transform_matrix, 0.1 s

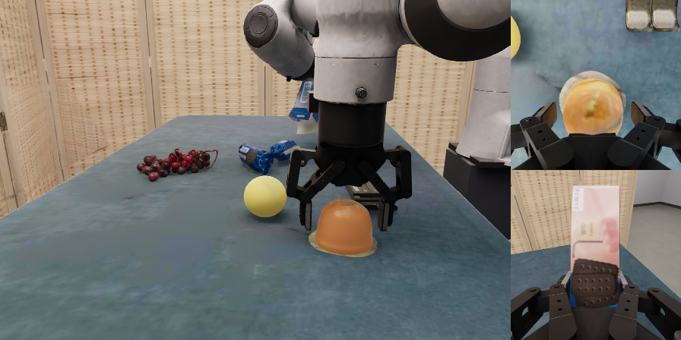R 381 -368 159, -36 -87 -34, -93 38 0, 47. L 374 186 25, 0 -1 -100, -100 -3 0, 85. Camera 447 668 241, 8 -95 -29, -100 -8 -1
right matrix: -0.133 -0.925 -0.355 0.381 -0.314 0.379 -0.870 -0.368 0.940 -0.004 -0.341 0.159; gripper: 0.047
left matrix: 0.031 -1.000 0.000 0.374 -0.999 -0.031 -0.010 0.186 0.010 0.000 -1.000 0.025; gripper: 0.085

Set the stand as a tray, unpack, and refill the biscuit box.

right matrix: -0.132 -0.925 -0.356 0.381 -0.314 0.379 -0.870 -0.368 0.940 -0.003 -0.341 0.159; gripper: 0.030
left matrix: 0.029 -1.000 0.002 0.375 -1.000 -0.029 -0.010 0.186 0.010 -0.001 -1.000 0.025
